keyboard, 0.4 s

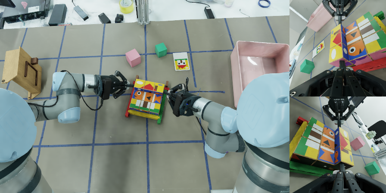R 67 728 344, -64 50 59, 20 -63 75, 0. L -92 730 385, 86 48 18, -19 63 -75, 1. Camera 801, -4 91 41, 100 4 0

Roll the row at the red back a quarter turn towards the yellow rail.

R> f7 w1 i1 j2 L> f2 i1 j2 x1
